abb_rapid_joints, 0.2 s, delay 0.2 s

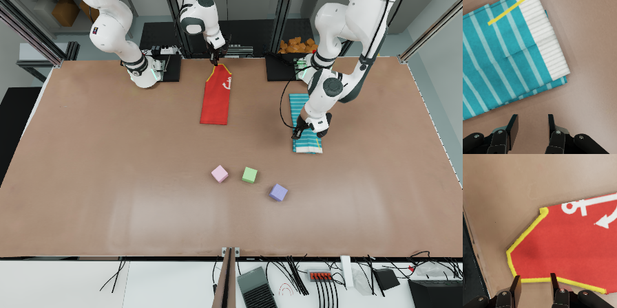R joints 76 8 23 -148 2 159 19, -90 -80 75, -8 4 -100, 97 -21 -9, 40. L joints -25 6 1 -149 -5 158 -84, 417 348 84, 4 -5 -100, 90 -43 6, 40. Camera 824 29 937, -33 -2 -94, 0 100 -2
T_ROB_R: MoveAbsJ [75.5,8.3,22.7,-148.3,2.0,159.3,19.3], vmax, fine, tool0;
T_ROB_R: g_MoveTo 39.5;
T_ROB_L: MoveAbsJ [-24.9,5.9,1.3,-148.7,-5.0,157.8,-84.0], vmax, fine, tool0;
T_ROB_L: g_MoveTo 39.7;

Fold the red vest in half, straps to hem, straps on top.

T_ROB_R: MoveAbsJ [84.4,15.5,19.1,-138.9,-12.2,153.2,28.4], vmax, fine, tool0;
T_ROB_R: g_MoveTo 39.8;
T_ROB_L: MoveAbsJ [-23.0,14.3,7.4,-137.1,-4.6,151.4,-103.7], vmax, fine, tool0;
T_ROB_L: g_MoveTo 40.2;
